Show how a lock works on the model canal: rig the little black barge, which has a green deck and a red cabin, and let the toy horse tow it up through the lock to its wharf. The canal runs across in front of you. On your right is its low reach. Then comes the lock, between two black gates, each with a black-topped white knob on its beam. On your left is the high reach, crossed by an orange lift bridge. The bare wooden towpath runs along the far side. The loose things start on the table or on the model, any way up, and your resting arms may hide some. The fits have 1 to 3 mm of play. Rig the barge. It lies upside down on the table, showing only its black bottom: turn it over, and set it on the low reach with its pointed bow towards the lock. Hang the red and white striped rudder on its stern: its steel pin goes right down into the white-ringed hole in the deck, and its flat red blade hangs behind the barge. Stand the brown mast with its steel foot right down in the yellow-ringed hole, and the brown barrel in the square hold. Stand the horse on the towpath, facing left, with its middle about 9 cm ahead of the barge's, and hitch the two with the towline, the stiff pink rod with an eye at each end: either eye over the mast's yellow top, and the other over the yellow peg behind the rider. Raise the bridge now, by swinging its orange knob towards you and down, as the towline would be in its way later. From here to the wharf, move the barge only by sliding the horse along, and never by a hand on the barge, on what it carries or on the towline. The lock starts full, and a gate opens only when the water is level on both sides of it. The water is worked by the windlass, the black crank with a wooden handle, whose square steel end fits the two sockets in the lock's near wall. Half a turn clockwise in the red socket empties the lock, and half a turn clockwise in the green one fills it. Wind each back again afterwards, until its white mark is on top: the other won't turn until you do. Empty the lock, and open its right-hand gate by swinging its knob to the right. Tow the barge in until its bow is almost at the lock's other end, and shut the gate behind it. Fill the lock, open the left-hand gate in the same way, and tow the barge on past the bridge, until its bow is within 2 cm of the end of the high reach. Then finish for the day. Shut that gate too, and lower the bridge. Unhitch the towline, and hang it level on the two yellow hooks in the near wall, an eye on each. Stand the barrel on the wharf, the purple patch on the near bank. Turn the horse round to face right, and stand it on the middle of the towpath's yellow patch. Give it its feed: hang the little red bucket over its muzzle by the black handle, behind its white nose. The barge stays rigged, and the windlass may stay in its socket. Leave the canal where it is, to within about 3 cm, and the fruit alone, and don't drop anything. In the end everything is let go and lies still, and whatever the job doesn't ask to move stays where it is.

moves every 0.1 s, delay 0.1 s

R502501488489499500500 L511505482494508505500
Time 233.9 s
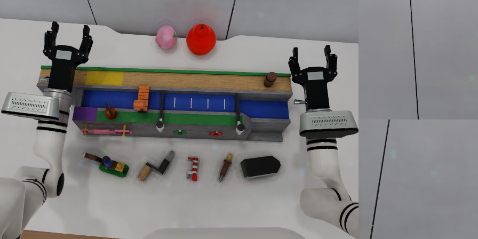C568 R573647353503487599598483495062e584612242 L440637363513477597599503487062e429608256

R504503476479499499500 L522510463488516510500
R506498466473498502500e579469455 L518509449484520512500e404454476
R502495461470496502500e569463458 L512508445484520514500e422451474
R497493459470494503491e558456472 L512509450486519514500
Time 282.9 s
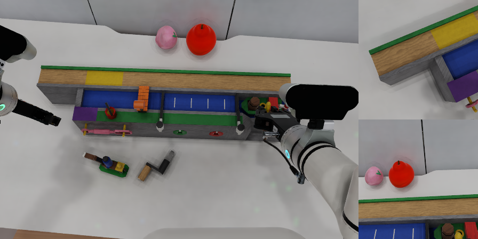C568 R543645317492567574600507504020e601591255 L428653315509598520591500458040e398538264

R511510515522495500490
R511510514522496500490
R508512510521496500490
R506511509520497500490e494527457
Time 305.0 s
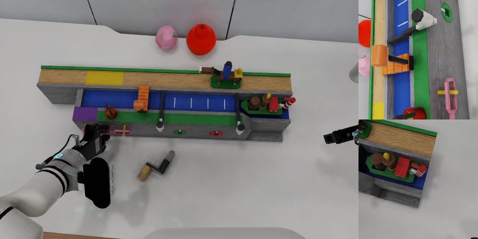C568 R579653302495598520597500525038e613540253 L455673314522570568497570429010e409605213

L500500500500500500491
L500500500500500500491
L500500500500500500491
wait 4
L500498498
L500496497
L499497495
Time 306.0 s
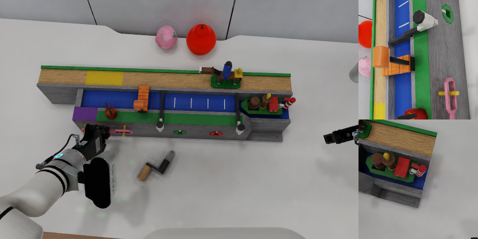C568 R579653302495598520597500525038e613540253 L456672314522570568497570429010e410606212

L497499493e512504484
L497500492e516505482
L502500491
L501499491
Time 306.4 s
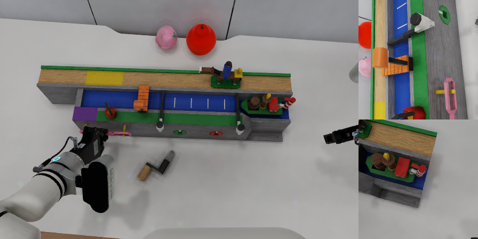C568 R579653302495598520597500525038e613540253 L455672312522570568497570429010e413606208

L500498492
L499499494e511502488
L498500494e513503487
L501501491
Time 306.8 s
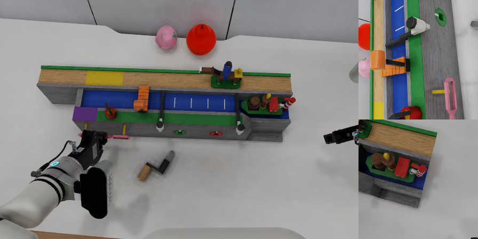C568 R579653302495598520597500525038e613540253 L454671310522570568496570429010e415606205

L500500493
L500501496
Le504501496
hold
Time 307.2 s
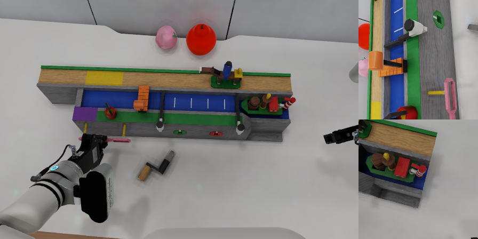C568 R579653302495598520597500525038e613540253 L455671308522570568496570429010e416606203

hold
L499501498
hold
hold
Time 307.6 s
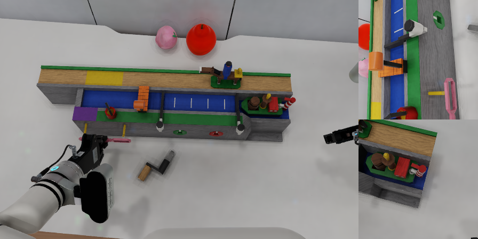C568 R579653302495598520597500525038e613540253 L455671308522570568497570429010e416607205

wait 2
L506477508499510511491
L513453516498521523491
L522439527501528526491
L525443526500529527491e494497609
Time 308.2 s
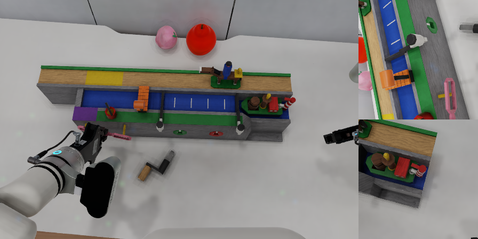C568 R579653302495598520597500525038e613540253 L458658312518578560463562431010e414607224

L530445527501532527491e510482617
L539446527500534526491
L539452527501535526491
L542455528502536524491
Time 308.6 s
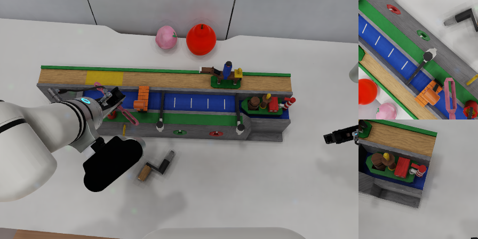C568 R579653302495598520597500525038e613540253 L470639321512585551416536460010e419596264

L544462525502536523491
L546466524502536522491
L548474522503537522491e538447534
L550478522504537520491e538451524
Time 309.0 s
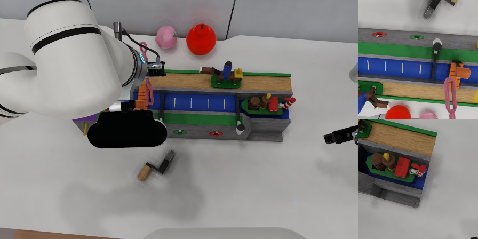C568 R579653302495598520597500525038e613540253 L488628329509588546401503513010e434577285

L550482520505537519491
L550487517506537519491
L551495513506537519491
L551500511507537518491
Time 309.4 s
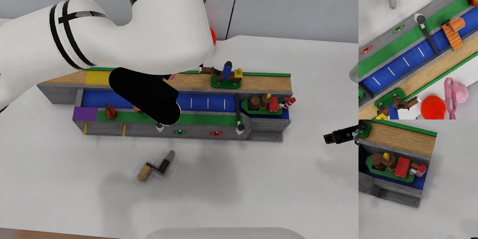C568 R579653302495598520597500525038e613540253 L506624337508587548427472562010e449564290

L549506507509536518491
L546509505510535518491
L543513502511534519491e531494494
L540516501513533519491e528497493
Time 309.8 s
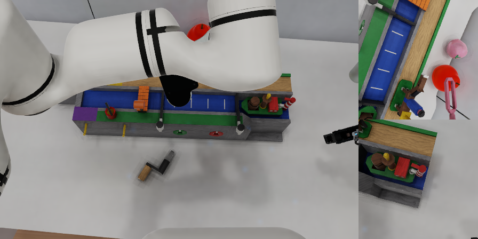C568 R579653302495598520597500525038e613540253 L523628340510582556479447582010e462561288

L537518498514532519491
L533520496516531520491
L528523492516528520491
L525523490516526519491
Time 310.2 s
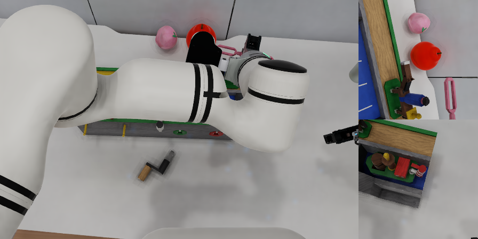C568 R579653302495598520597500525038e613540253 L534637340514572568532431565010e472564285

L519523490514521516491
L515522491511516512491
L510521493506510507491
L507520495503505503491
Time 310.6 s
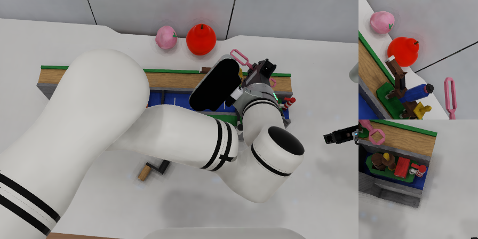C568 R579653302495598520597500525038e613540253 L540646337519563576558431543010e478570281

L503512498
L502504497
hold
hold
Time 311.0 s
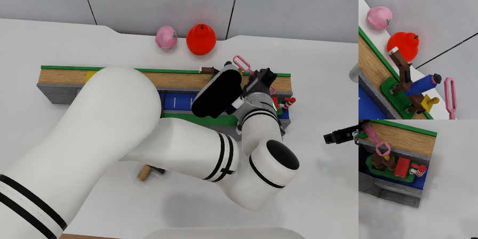C568 R579653302495598520597500525038e613540253 L540649336519562576560431541010e479572279

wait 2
L500502500
L500505499499501500491
L501505499
L501503499
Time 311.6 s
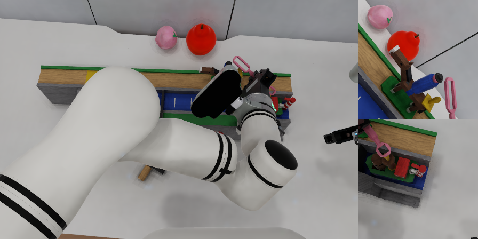C568 R579653302495598520597500525038e613540253 L540650336520562576560431541010e479573279

L500502500
L500503499
L501503499e497507499
L501503498e497508499
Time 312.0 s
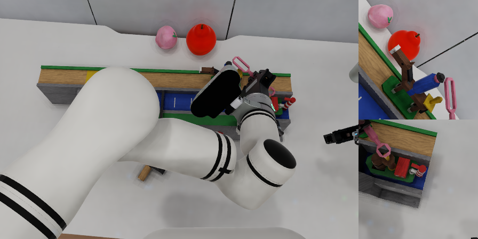C568 R579653302495598520597500525038e613540253 L541650336520562576560431541010e478573279

L499503499
L500502499
L501502499
L501502499
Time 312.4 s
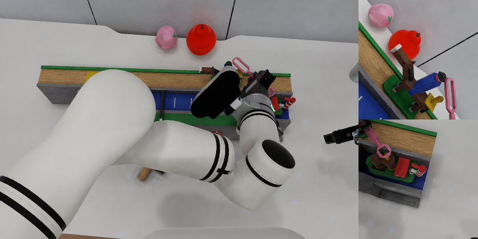C568 R579653302495598520597500525038e613540253 L540651336520562576560431541010e478575279

L501502499
L500502499
L500502499
L500502500
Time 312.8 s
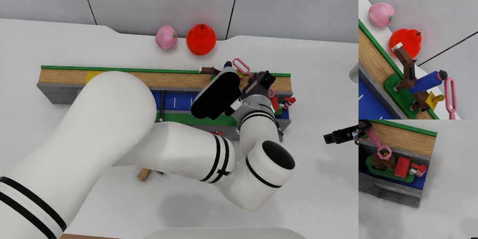C568 R579653302495598520597500525038e613540253 L540651336520562576560431541010e478575279

L501502500
L500502500
L500502499
L500502499
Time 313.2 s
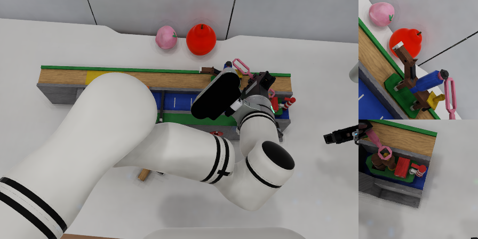C568 R579653302495598520597500525038e613540253 L540652336520562576560431541010e478575279

L500503500
L500503500
L500503500
L501503499
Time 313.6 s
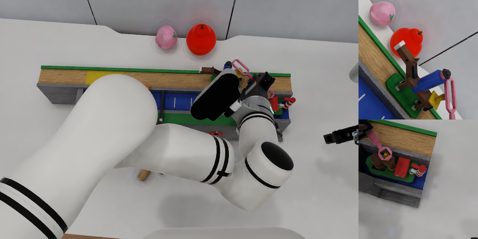C568 R579653302495598520597500525038e613540253 L540653336520562576560431541010e478576279

L500505500
L500507500
L500506500
L501507499
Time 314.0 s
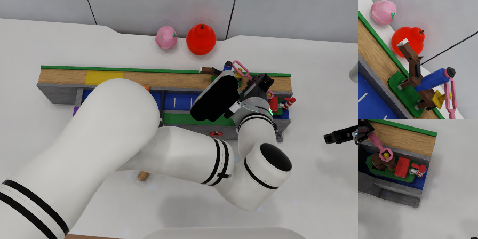C568 R579653302495598520597500525038e613540253 L540655336520562576560431541010e478577278

L500508499
L500506499
L500504499
L500504500
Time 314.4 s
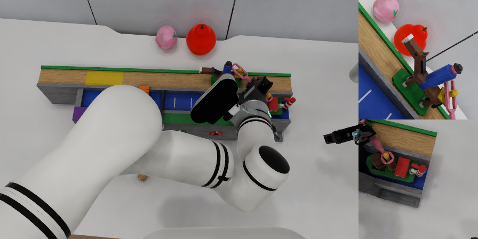C568 R579653302495598520597500525038e613540253 L540657336520562576560431541010e479578277

L500503500
hold
hold
hold
L500501499500500500515
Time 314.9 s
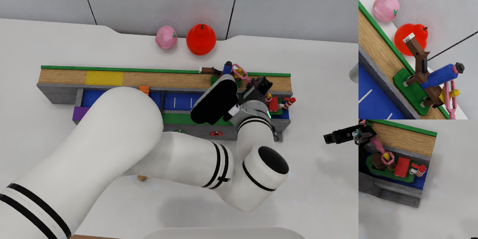C568 R579653302495598520597500525038e613540253 L540657336520562576560431541010e479579277

L500501500500500500515
L500501500500500500511
hold
hold
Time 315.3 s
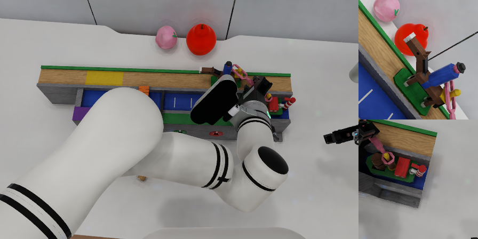C568 R579653302495598520597500525038e613540253 L540658336520562576560431541023e479579277

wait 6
L498494492
L496487485
L495483484
L495482486
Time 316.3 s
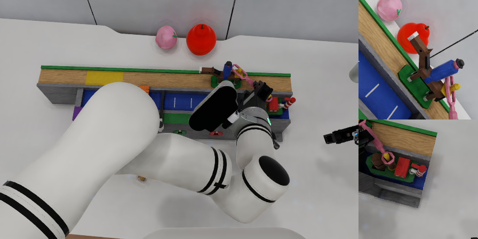C568 R579653302495598520597500525038e613540253 L539654331520563575560431541023e477576279

L478486487498504507500
L461489490497509515500
L447488496497510518500
L444488494496511518500
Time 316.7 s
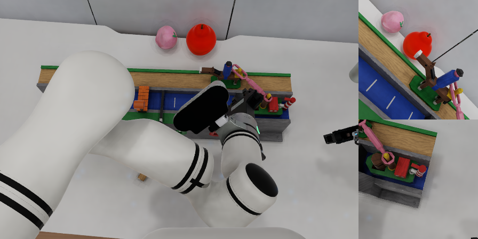C568 R579653302495598520597500525038e613540253 L527650324518569570576445535023e469569284

L441487494495512518508e456475516
L440487494495513519508e454476512
L438489493495513518509
L439488492494514517505
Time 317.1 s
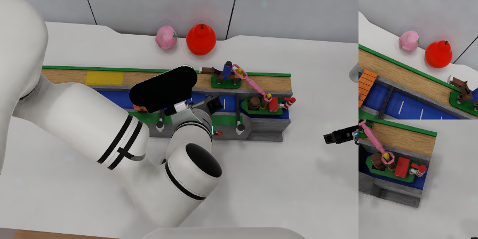C568 R579653302495598520597500525038e613540253 L503647319511578561594472519032e452558290

L443488493494514516500
L445488494495513515500e453477494
L455494497496510512500e458490493
L462502500496506509500
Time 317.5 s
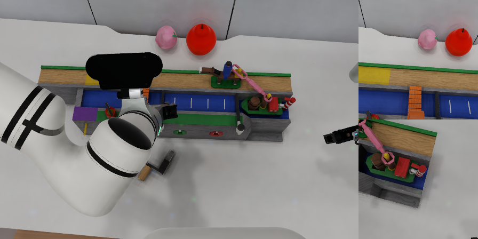C568 R579653302495598520597500525038e613540253 L482643316505585553600495499034e436549289

L478510504497504505500
L489515509499502502500e484517497
L496517510e488526499
L497520508
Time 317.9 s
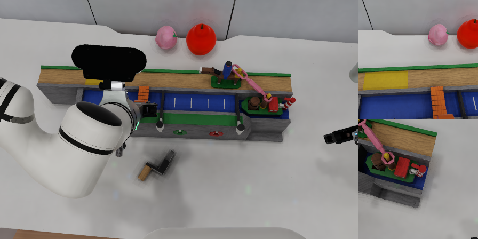C568 R579653302495598520597500525038e613540253 L476648319503586551600500494034e429551288

L500518508
L501516507
L501509503e496516498
L501503500e496511498
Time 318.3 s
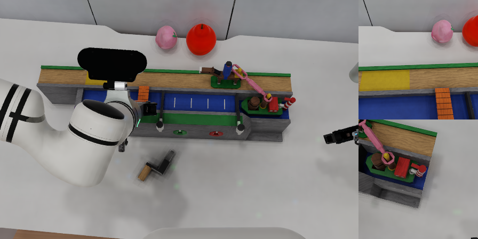C568 R579653302495598520597500525038e613540253 L477654322503586551600499494034e428557288

L498502499
hold
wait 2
L499500500500500500495
L500500500500500500495
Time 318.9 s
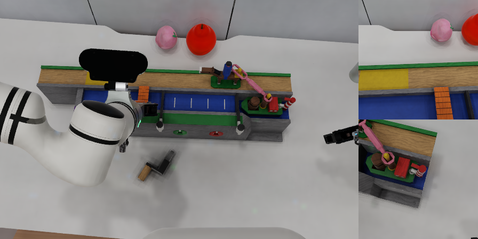C568 R579653302495598520597500525038e613540253 L477655322503586550600499495033e427559287

L500500500500500500493
L500499500500500500493
L500499500500500500493
L500500500500500500493
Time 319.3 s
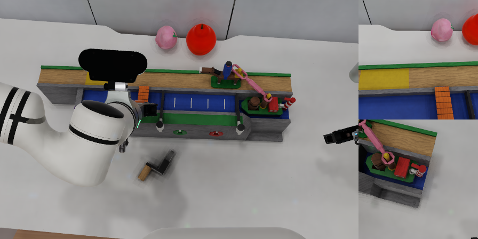C568 R579653302495598520597500525038e613540253 L476655322503586551600499495023e427559287

L500500500500500500493
L500500500500500500493
L500500500500500500495
L500500500500500500495
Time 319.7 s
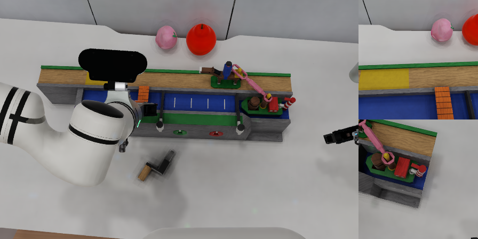C568 R579653302495598520597500525038e613540253 L477655322503586550600499495022e427560287

L500502494500500500506
L499504487
L499507485
L499509487e498522496
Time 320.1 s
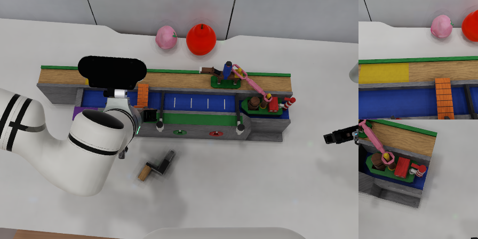C568 R579653302495598520597500525038e613540253 L476656318503586551600499495022e427562287

L499512487e497526495
L499517485
L500517490
L500514495
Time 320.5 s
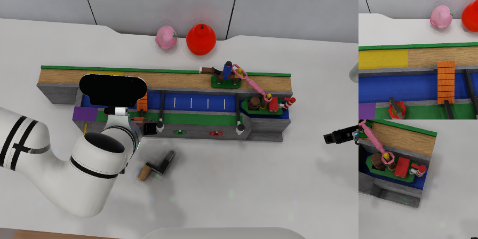C568 R579653302495598520597500525039e613540253 L476661313503586550600499494022e426570285

L500509498e497519493
L500508500e495520492
L499509500
L500508500
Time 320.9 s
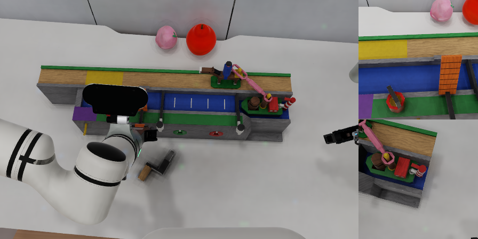C568 R579653302495598520597500525039e613540253 L476665312503587550600499494022e425576283

L500507501
L500507502e498514494
L500507502e497515492
L500506502
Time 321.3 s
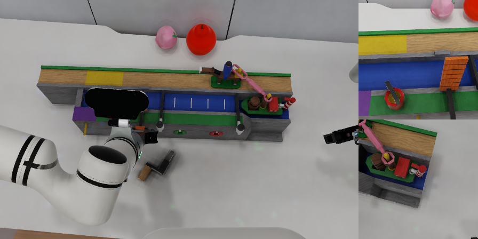C568 R579653302495598520597500525039e613540253 L476668312503587550600500494022e424579282

L500502502
hold
hold
hold
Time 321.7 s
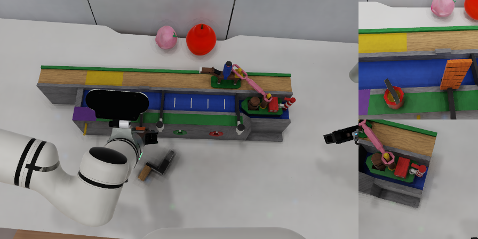C568 R579653302495598520597500525039e613540253 L476669312503587550600499494022e424580281

L500500501500499500514
L500500501500499500507
hold
hold
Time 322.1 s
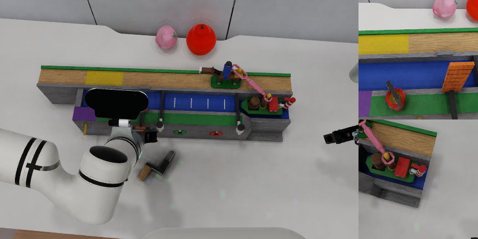C568 R579653302495598520597500525039e613540253 L476668313503586550600500495030e424580281

hold
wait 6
L500491495
L500482490
L499479490
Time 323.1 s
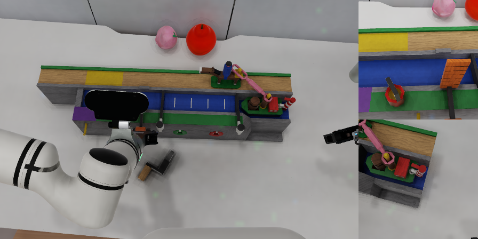C568 R579653302495598520597500525039e613540253 L476665310503587550600499495029e424579282

L498479490
L496499480494509504500
L495520471487518507500
L492529466484520506500
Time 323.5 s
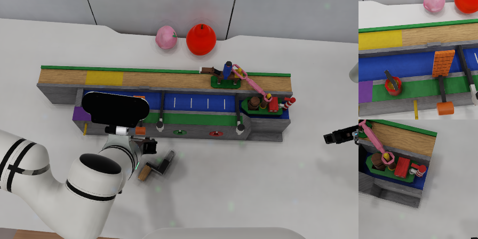C568 R579653302495598520597500525039e613540253 L475665301504591541598504481029e423576282

L492529466484520505500e486496495
L491529466485520505500e487501493
L492529465485519504500
L495516480491510501500
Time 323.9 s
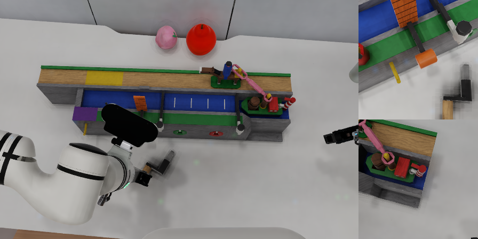C568 R579653302495598520597500525039e613540253 L473678286506598517586503449029e419575281

L498503497
L498500502
hold
hold
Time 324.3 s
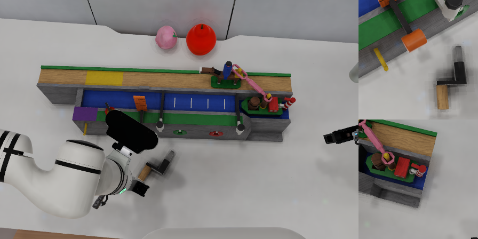C568 R579653302495598520597500525039e613540253 L472678285507599515586501448029e419575281

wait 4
L503506507
L507512513
L510513514501500499500
L511513513e504519494
L507516508e502523491
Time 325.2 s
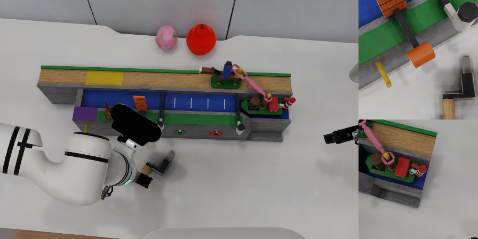C568 R579653302495598520597500525039e613540253 L475683292508598517585502448029e420578280

L502522499
L502519498
L504515500
L503511499e501514492
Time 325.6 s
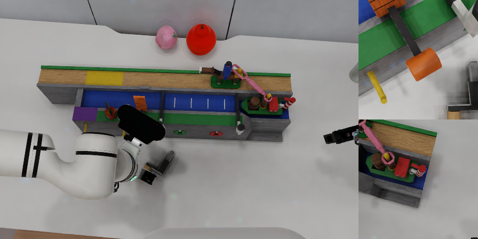C568 R579653302495598520597500525039e613540253 L475690293508598516586502449029e421584278

L502508498e500514491
L501505497
L501502498
hold
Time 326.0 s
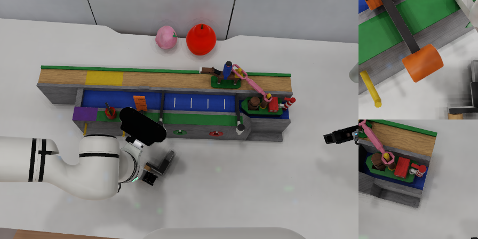C568 R579653302495598520597500525039e613540253 L476693293508598516586502448029e421587276

hold
hold
L500500500500500500478
L500500500500500500478
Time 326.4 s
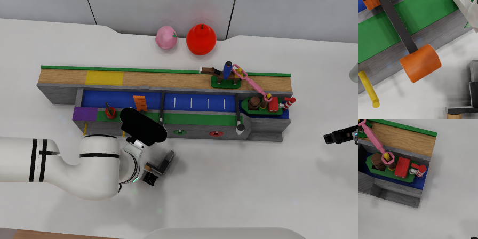C568 R579653302495598520597500525039e613540253 L476693293508598516586501448020e421587276

L500500500500500500488
L500500500500500500492
L500500500500500500492
L500500500500500500492
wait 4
L500487500
L500475500
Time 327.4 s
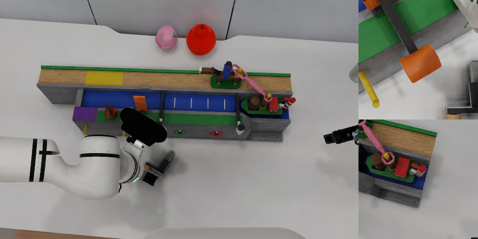C568 R579653302495598520597500525039e613540253 L476691292508598516586501449016e422587277

L516471501500493500490
L530473500500485500490
L548479495500486499490
L553486493499486500490
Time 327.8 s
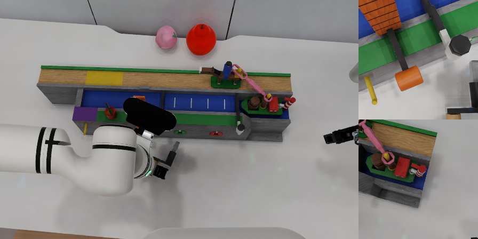C568 R579653302495598520597500525039e613540253 L486680293505598517594501466016e431586280

L553495493499487499490
L551501493500488499490
L541505494500489500490e548502499
L535507496500491500490e541498498
